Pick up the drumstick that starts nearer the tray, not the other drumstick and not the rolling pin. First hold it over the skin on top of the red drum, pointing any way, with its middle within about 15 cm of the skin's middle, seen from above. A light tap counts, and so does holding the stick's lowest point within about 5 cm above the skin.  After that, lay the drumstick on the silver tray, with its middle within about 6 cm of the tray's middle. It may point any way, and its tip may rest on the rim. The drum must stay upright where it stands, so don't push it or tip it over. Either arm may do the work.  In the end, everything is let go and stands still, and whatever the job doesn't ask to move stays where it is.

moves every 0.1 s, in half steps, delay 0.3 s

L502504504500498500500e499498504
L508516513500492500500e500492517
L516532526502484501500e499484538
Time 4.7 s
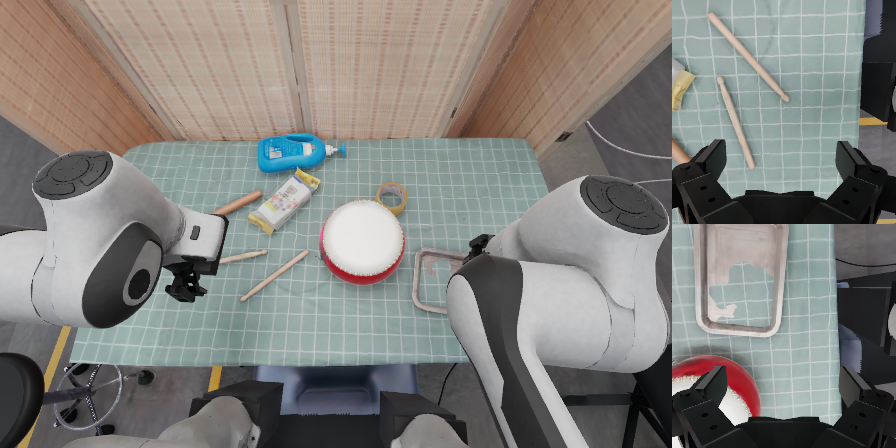C567 R561644276499600496491496400085e550557161 L435646285499600497493497400085e425557171

L526550537502476501500e500478558
L532562541502470501500e502476572
L536572543502468501500e506476584
L541582542502464501500e509478590
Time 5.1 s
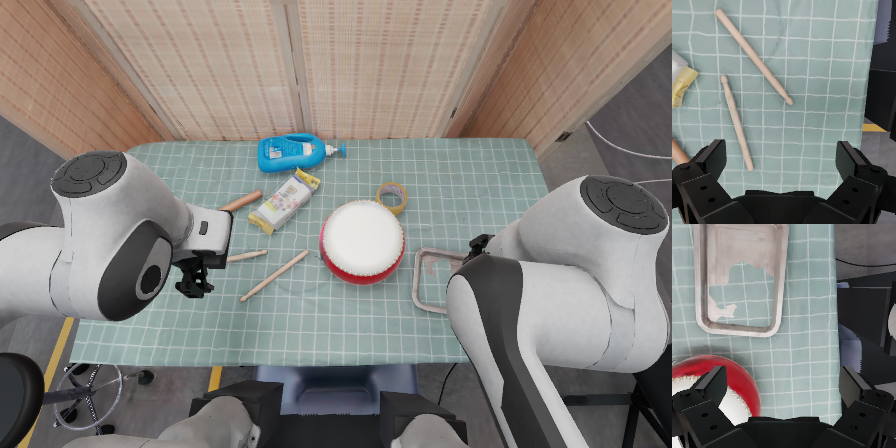C567 R561644276499600496491496400085e550557161 L437650289499600497502497400085e425555175

L545588537503462499500e511484594
L546590531503462499500e514490594
L545586523503462499500e517496589
L542582516503464499500e519500583
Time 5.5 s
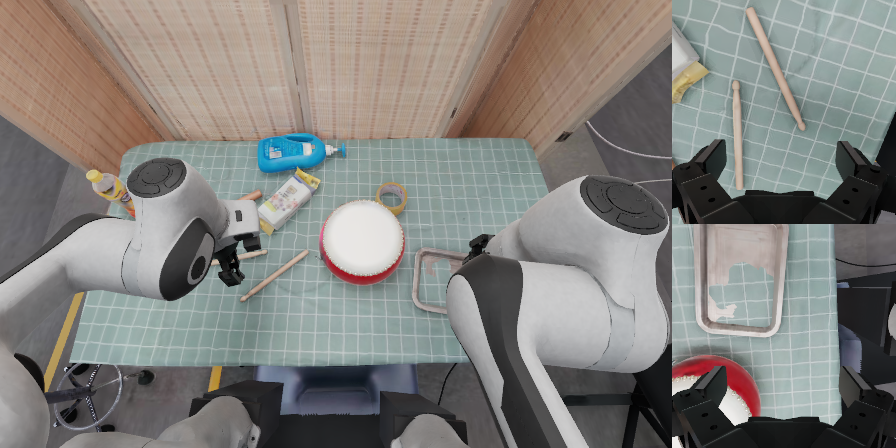C567 R561644276499600496491496400085e550557161 L444665297499600498527498404085e427550192

L535574512503470499500e520504574
L528562505503476499500e518506563
L522544503500480500500e513506545
L513526502500488500500e508504527
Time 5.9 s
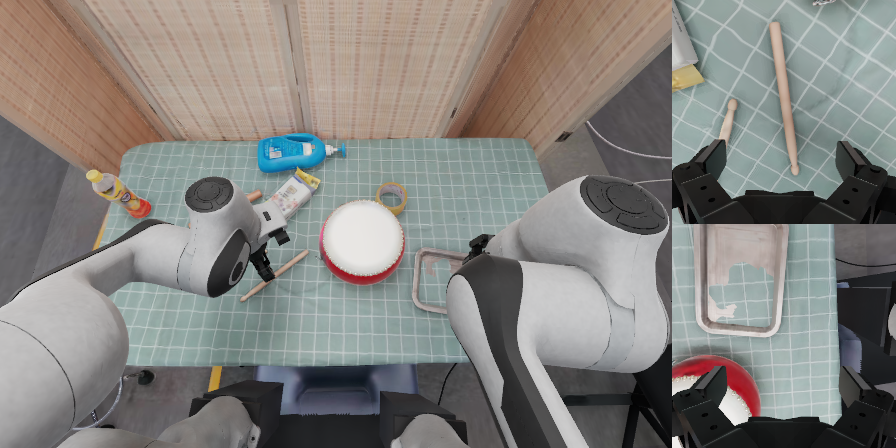C567 R561644276499600496491496400085e550557161 L453683301500600499552499414085e430550209

L505510503e504502512
hold
hold
hold
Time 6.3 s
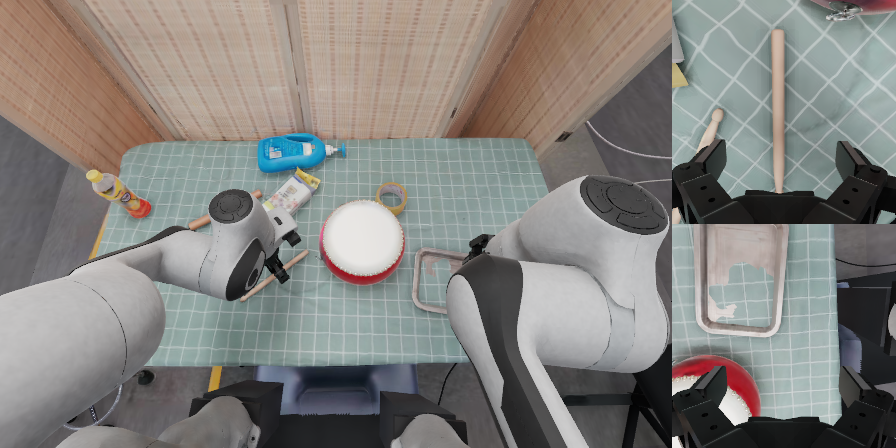C567 R561644276499600496491496400085e550557161 L456691301500600499561499421085e432551218

hold
L496522499500500500460
L493546500500500500460
L490566500500500500460
L493566503503500499464
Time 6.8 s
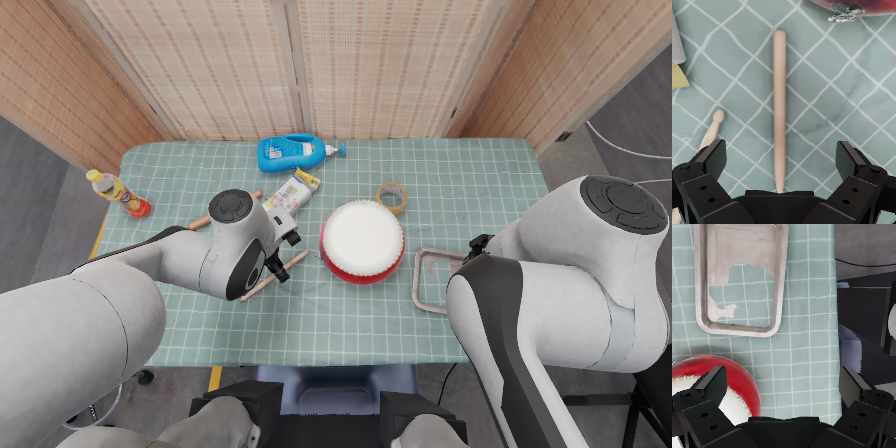C567 R561644276499600496491496400085e550557161 L456691301500600499561500421083e433551220

L496536502503500499474
L499530502500500500483
L499530502500498500493
L499540502
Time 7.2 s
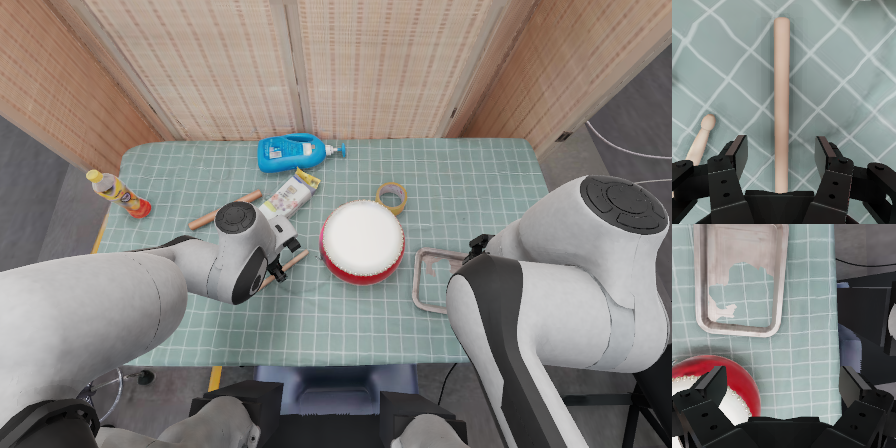C567 R561644276499600496491496400085e550557161 L455703301500600500562500421048e435553229

L499530502
L499518502
L498514503
L499520502
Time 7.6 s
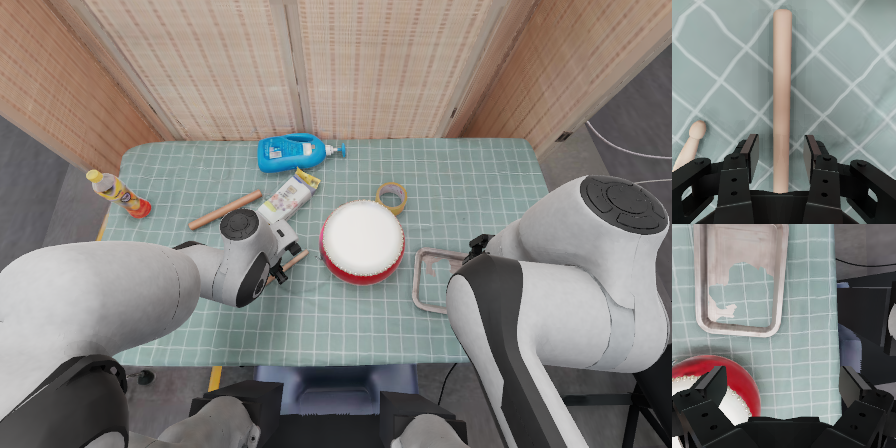C567 R561644276499600496491496400085e550557161 L455709301500600500562500422036e436556235

L499520502
L501516503
L499516502
L499512502
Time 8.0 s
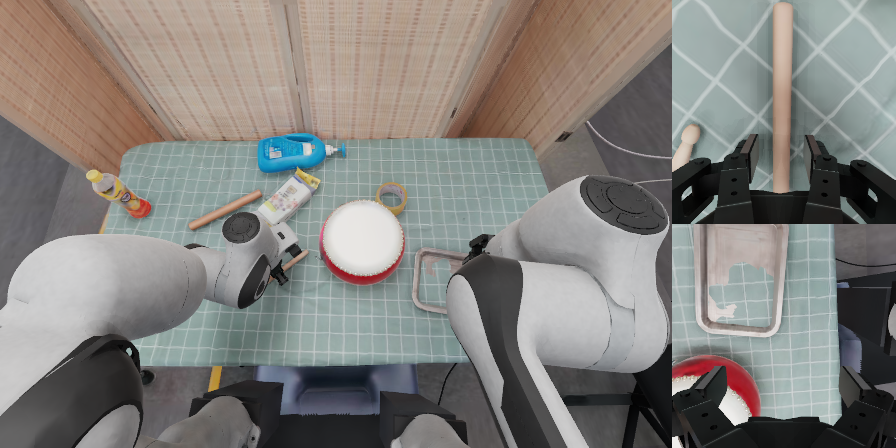C567 R561644276499600496491496400085e550557161 L455712301500600500562500422036e437557239

L499508502500500500464
L501504503500500500464
L500504500500500500467
L500504500500500500477
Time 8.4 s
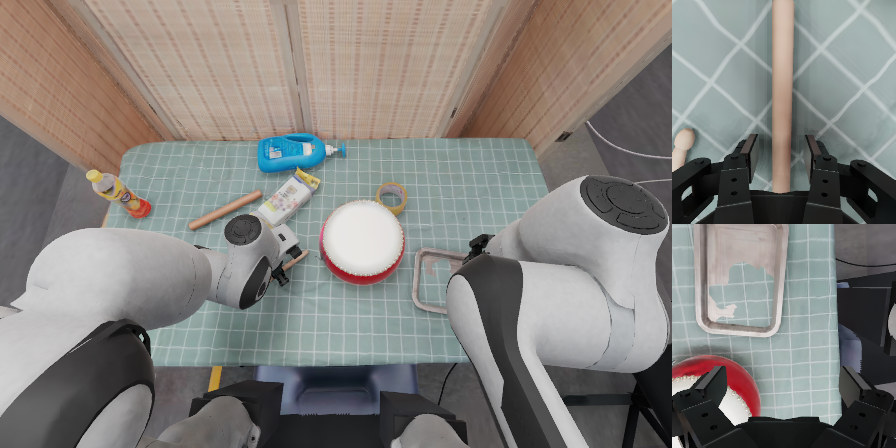C567 R561644276499600496491496400085e550557161 L455715301500600500562500422034e438559241

L500502500500500500485
L500502500500500500485
R513500499500504500500 L498472499500500500485
R527500496500510500500 L498442499
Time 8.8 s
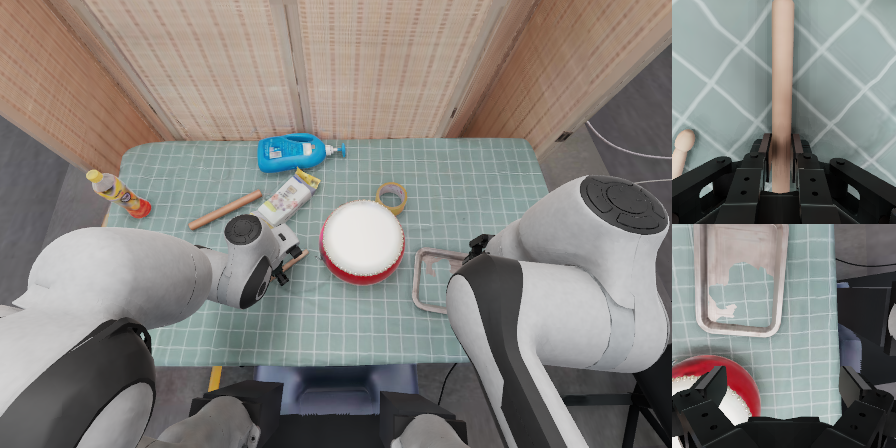C567 R561644276499600496491496400085e550557161 L455715301500600500562500422015e438559241

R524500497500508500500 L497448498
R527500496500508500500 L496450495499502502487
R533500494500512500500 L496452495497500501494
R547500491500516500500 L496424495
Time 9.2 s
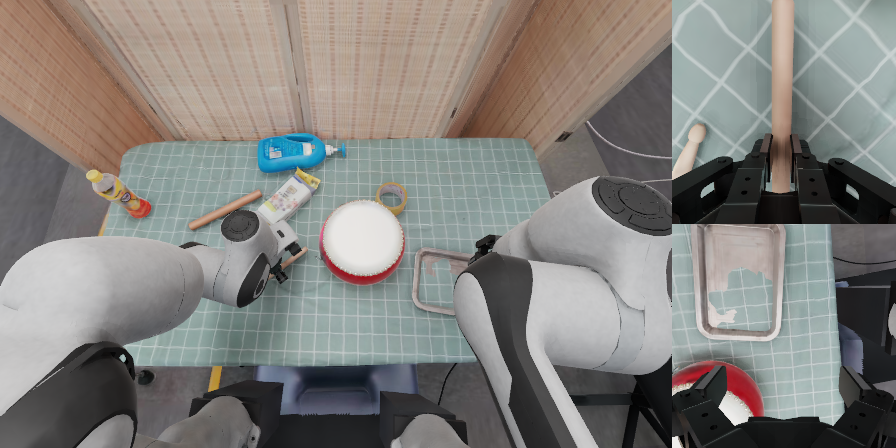C567 R564644276498600497487496401085e550557161 L455708302500600501562500422010e436556235

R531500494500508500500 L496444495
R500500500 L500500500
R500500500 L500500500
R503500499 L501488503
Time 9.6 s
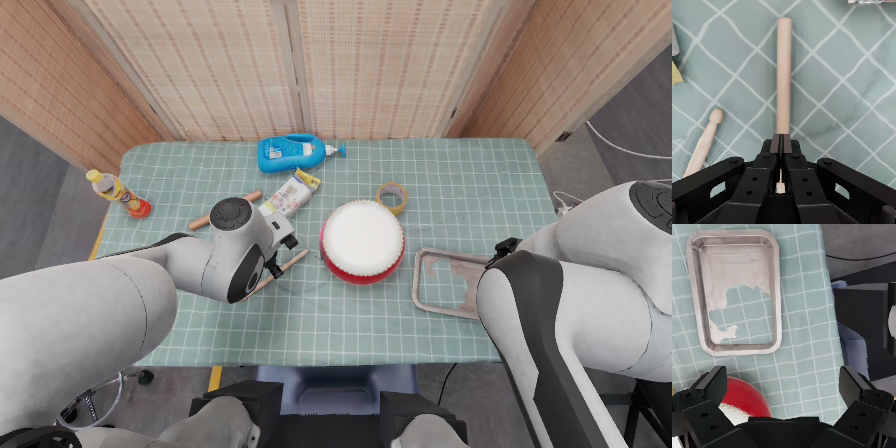C567 R571644274497600497479496402085e549557161 L454696301500600500562500422001e434552224

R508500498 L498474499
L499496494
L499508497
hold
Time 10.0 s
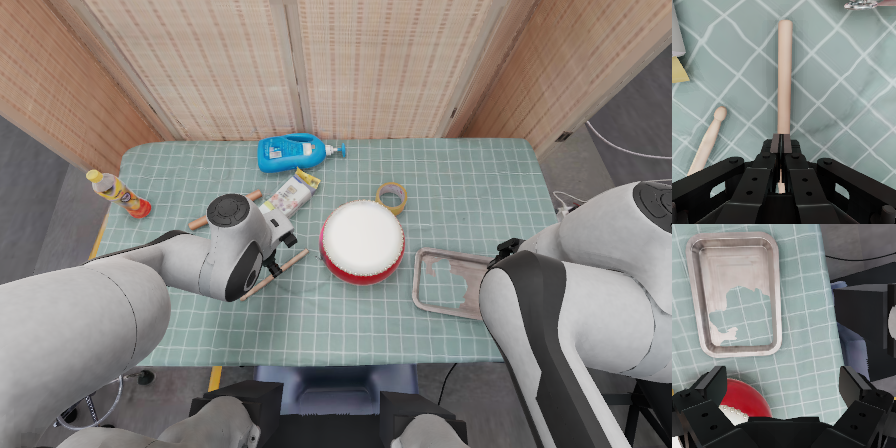C567 R571644274497600497479496402085e549557161 L454694301500600500562500422001e433551222

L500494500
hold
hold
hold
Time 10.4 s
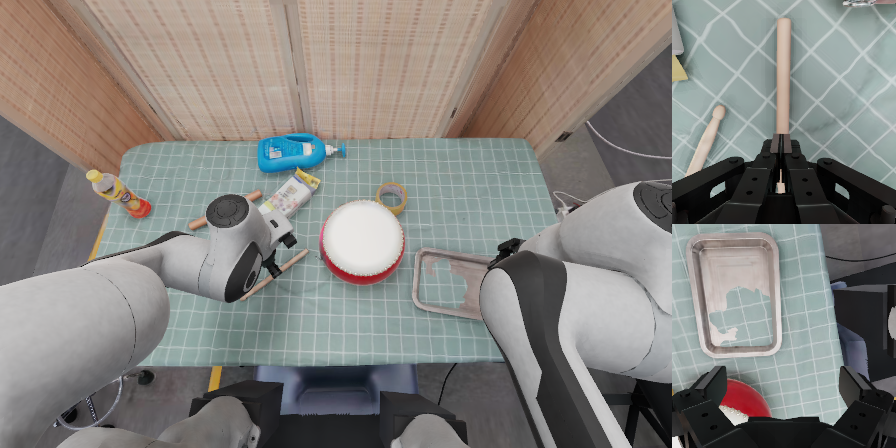C567 R571644274498600497479496402085e549557161 L454695301500600500562500422001e433551221

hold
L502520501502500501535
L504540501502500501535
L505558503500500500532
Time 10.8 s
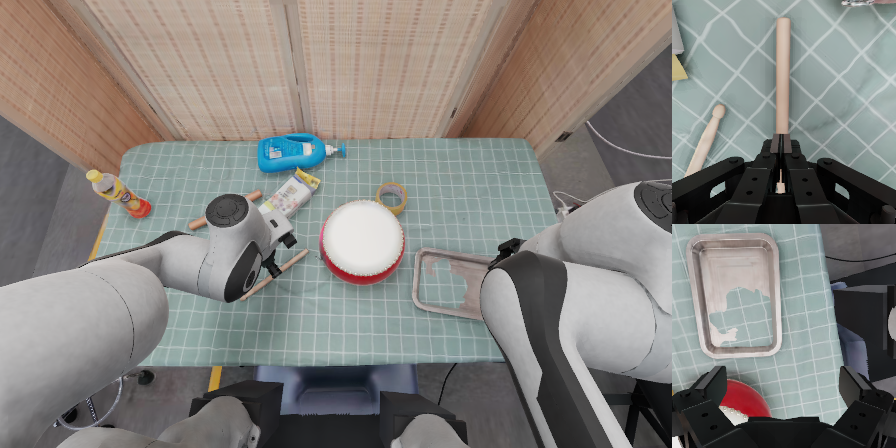C567 R571644274498600497479496402085e549557161 L454695301500600499562500422001e433551222

L505558503500500500523
L501532506501500498514
L501526503503500499505
L501526503
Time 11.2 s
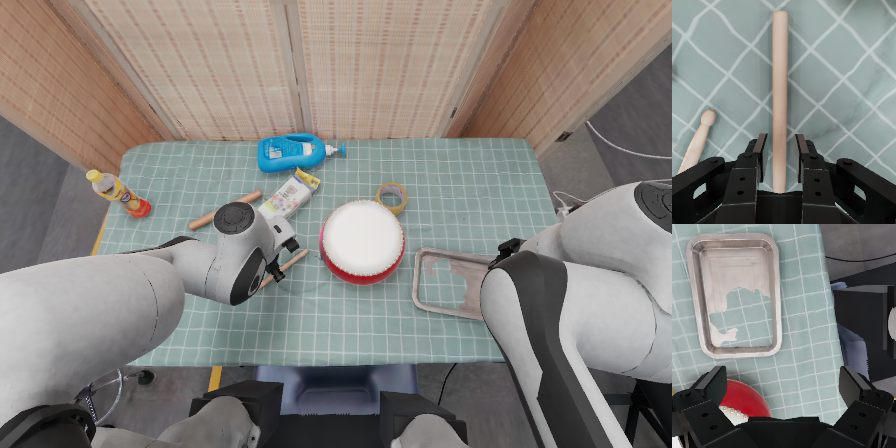C567 R571644274498600497479496402085e549557161 L454703301500600499562499422027e435553228

L502534501
L502528501
L501518503
L501514503
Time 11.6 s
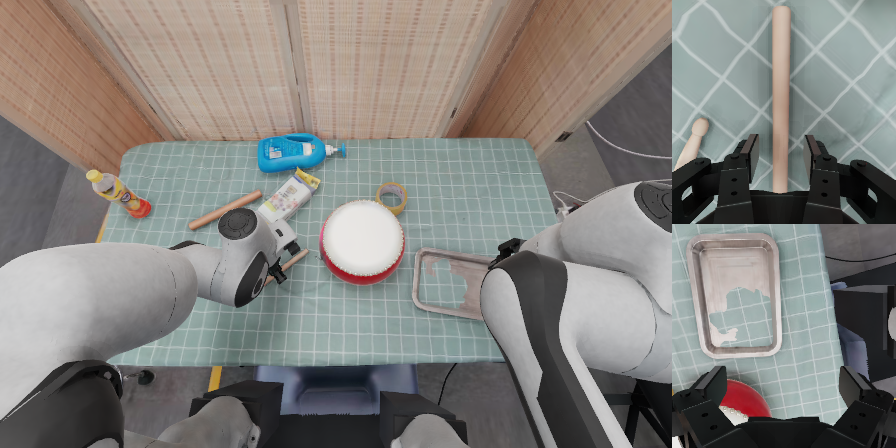C567 R571644274498600497479496402085e549557161 L454709301500600500562500422036e436555234

L501518503
L501518503
L501516503
L501514503
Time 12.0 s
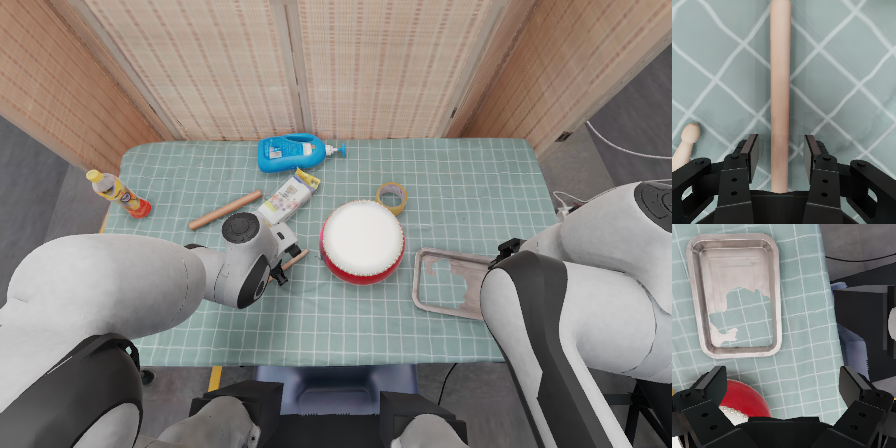C567 R571644274498600497479496402085e549557161 L454713301500600500562500422036e437557239

L501508503500500500464
L502504501500500500464
L502502501500500500467
L502502501500500500477
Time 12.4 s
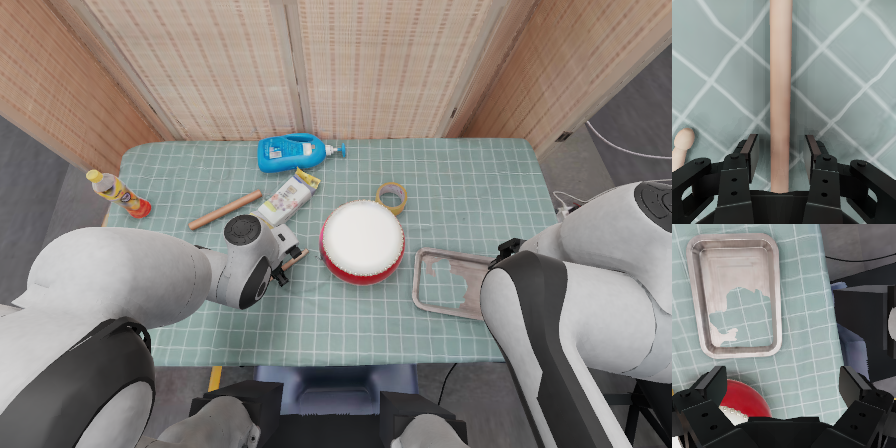C567 R571644274498600497479496402085e549557161 L454715301500600500562500422034e438559242

L502502501500500500485
L502502501500500500485
L502502501500500500485
hold
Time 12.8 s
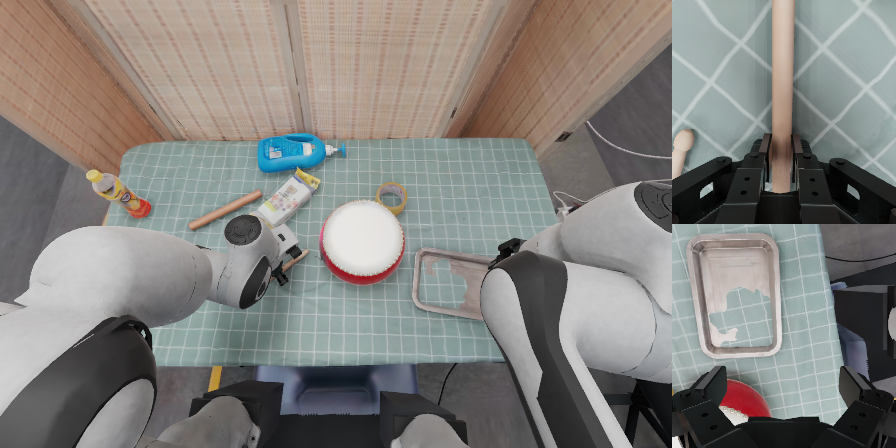C567 R571644274498600497479496402085e548557161 L454715301500600500562500422014e437559241

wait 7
R512500496500506500500 L498472499
R524500492500510500500 L497442498
R521500495500506500500 L497446498
R522500493500508500500 L494446494
R528500490500512500500 L497450493
R542500485500516500500 L498424496
R526500491500508500500 L496444495
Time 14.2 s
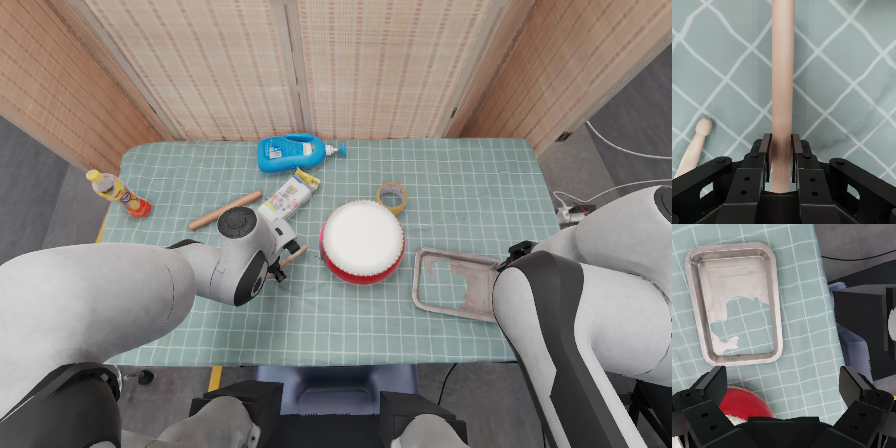C567 R575644273497600497474496404085e548557161 L454707301500600500562500422014e435555232

R521500490500508500500 L497454493
R526500486500512500500 L499450497
R539500481500516500500 L501422498
R522500488500508500500 L499446497
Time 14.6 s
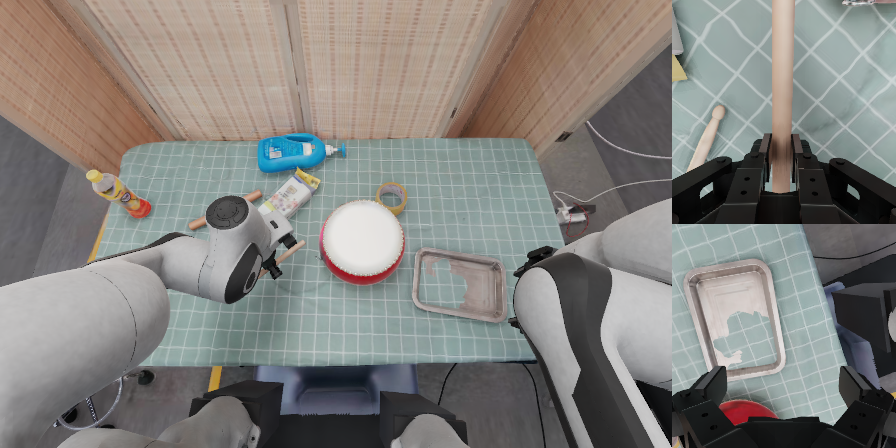C567 R582644271497600497466496406085e547557161 L454695301500600500562500422014e433551220

R522500486500510500500 L511460498
R532500481500514500500 L525456502500504500490
R539500478500514500500 L531442504
R540500474499516502500 L539452502500504500490
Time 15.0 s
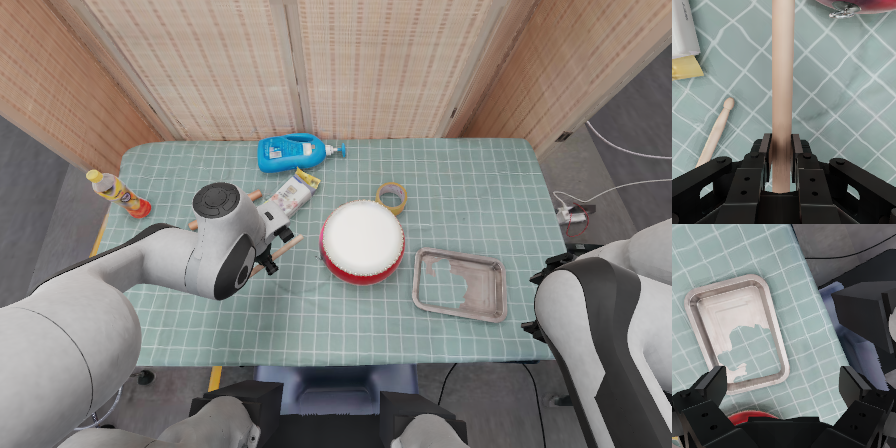C567 R588644268497600498458497409085e545557161 L454684301500600500562500422014e430550210

R542502470498520499500 L549472506498508499490
R553500461500522500500 L566482513498510499490
R551500460500522500500 L569486515499510502490
R547500459500522500500 L568500514500508500490
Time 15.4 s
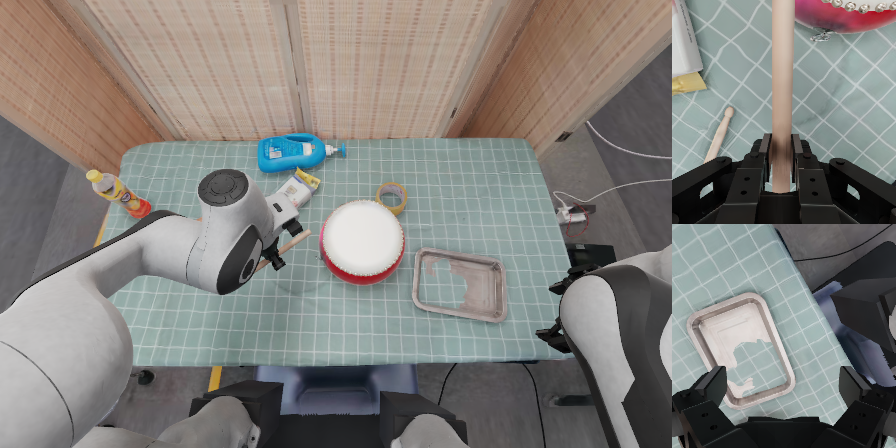C567 R596645264496600498447496415085e544558161 L461675302500600500559500419014e430549206

R546502456498522499500 L568504514500508500490
R542500456500522500500 L566502516500508500490
R541500453500522500500 L566500516500508500490
R538500451499522502500 L565500515500510500490
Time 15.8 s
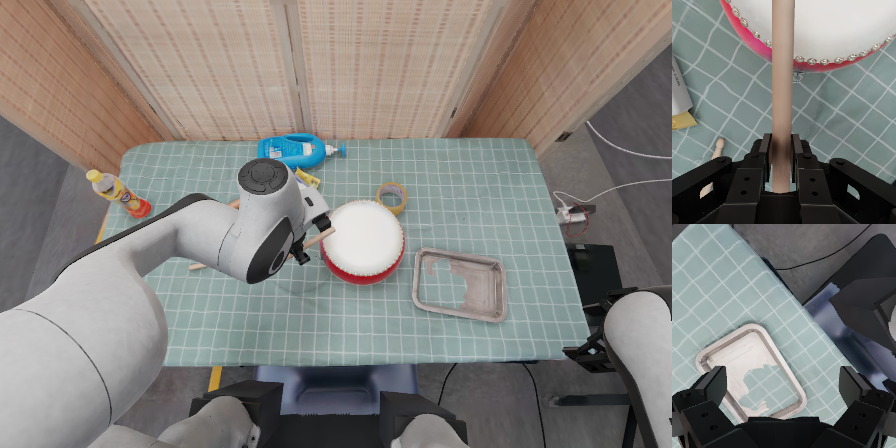C567 R607645256496600499434496425085e541558160 L475673304500600500553500415014e433550212

R538500451499522502500 L565500515500510500490
R532500456500518500500 L565502515501508503490
R527498460500516500500 L566502516501508503490
R513500473500512500500 L566502516500508500490
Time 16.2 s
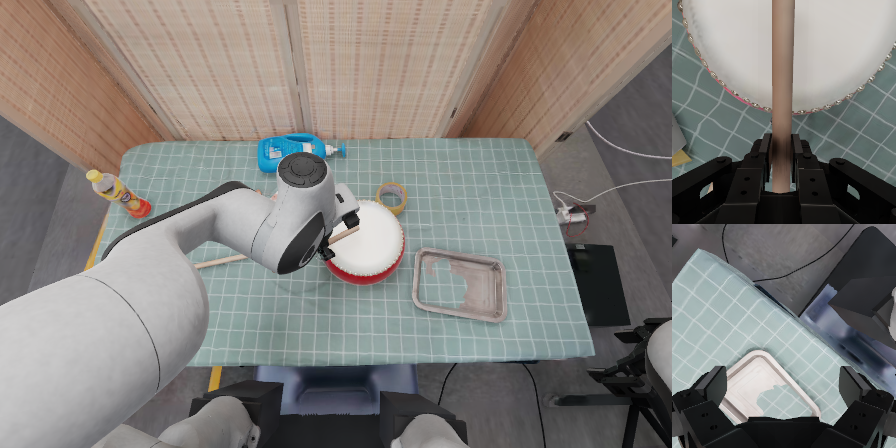C567 R616645246496600499422496437085e538559160 L489674307501600500547499412014e438551219

R509500480500508500500 L564500516500508500490
R503500492 L537498510
L532498510501504503490
L529498510500506500490
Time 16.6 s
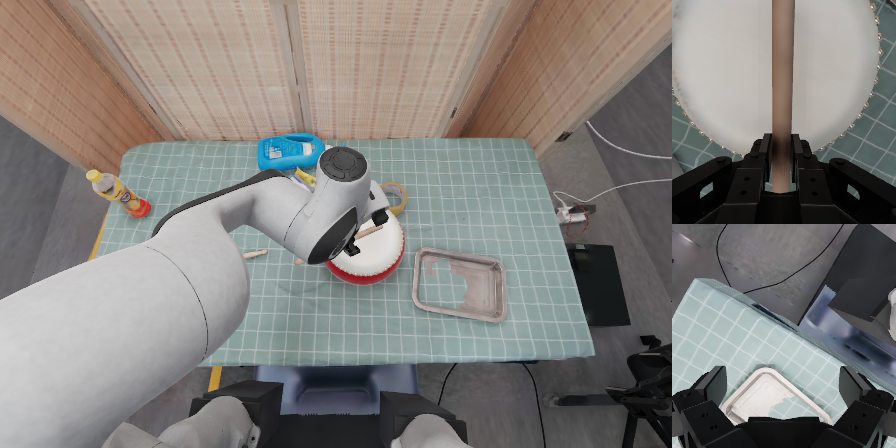C567 R621645239495600500416496446085e535559160 L503675310501600500541499409014e442554226

L539500510500506500490
L528500505
L517498504
L514496505502502501490
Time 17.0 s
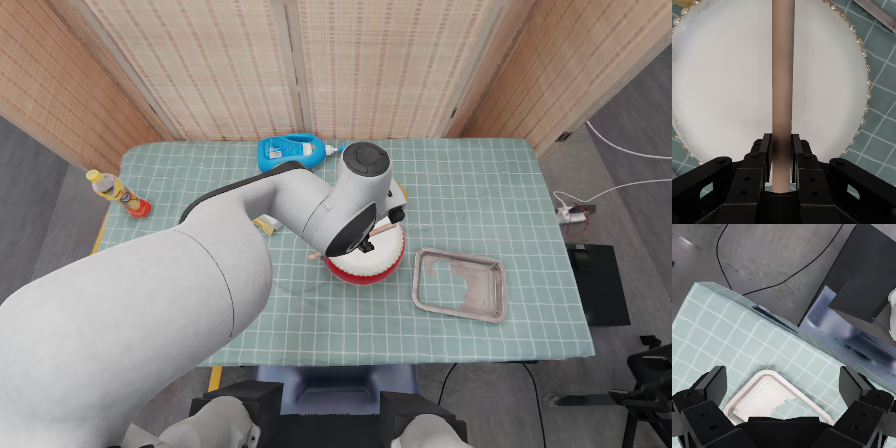C567 R622645238496600500416496446085e535560160 L511675312501600500538499407014e445555230

L517500504
L514500505
L514498505
L514496505
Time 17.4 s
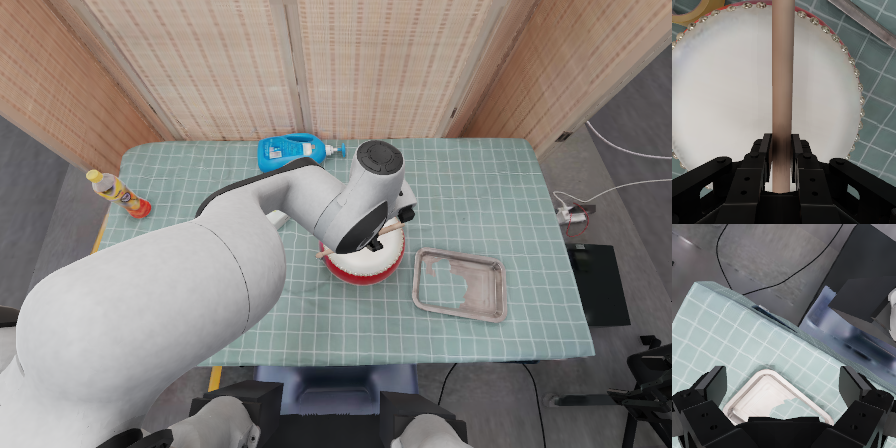C567 R621645238496600500416496446085e535560160 L515675313500600500536500407014e447557233

L515498503499502502490
L506498502
hold
L496496502
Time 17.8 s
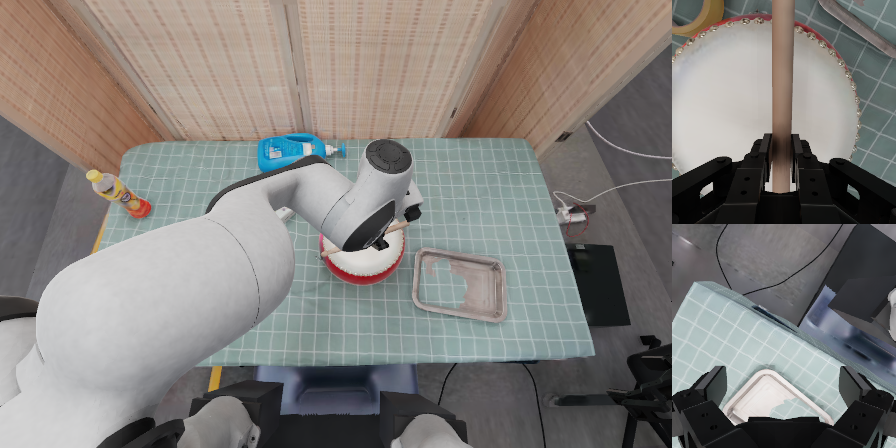C567 R621645238496600500416496446085e535560160 L519675314500600500536500407014e448558234

hold
hold
hold
hold
hold
